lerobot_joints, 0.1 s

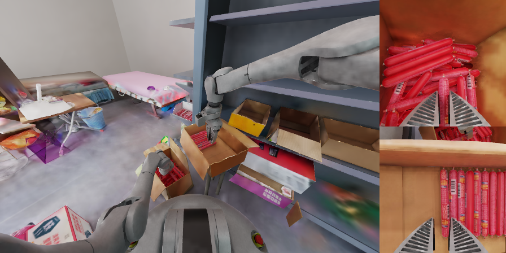R joints 62 -21 -126 -84 33 -28 64, 563 -106 511, 6 -6 -100, 92 39 3, 25. L joints 34 -8 -8 -65 -49 41 46, 580 185 170, 38 1 -93, 65 -72 25, 15. Base. Camera 38 24 987, 81 0 -58, 0 -100 0
{"right_j1.pos": 61.9, "right_j2.pos": -21.1, "right_j3.pos": -126.1, "right_j4.pos": -84.4, "right_j5.pos": 33.1, "right_j6.pos": -27.9, "right_j7.pos": 63.7, "right_grip.pos": 21, "left_j1.pos": 33.6, "left_j2.pos": -7.8, "left_j3.pos": -8.3, "left_j4.pos": -65.1, "left_j5.pos": -48.8, "left_j6.pos": 40.8, "left_j7.pos": 46.0, "left_grip.pos": 13, "forward.pos": 0.0, "left.pos": 0.0, "turn_left.pos": 0.0}

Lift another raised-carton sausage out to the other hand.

{"right_j1.pos": 62.1, "right_j2.pos": -20.2, "right_j3.pos": -128.1, "right_j4.pos": -83.8, "right_j5.pos": 34.3, "right_j6.pos": -26.9, "right_j7.pos": 62.8, "right_grip.pos": 21, "left_j1.pos": 32.5, "left_j2.pos": -7.7, "left_j3.pos": -8.1, "left_j4.pos": -62.7, "left_j5.pos": -48.4, "left_j6.pos": 39.9, "left_j7.pos": 45.4, "left_grip.pos": 6, "forward.pos": 0.0, "left.pos": 0.0, "turn_left.pos": 0.0}
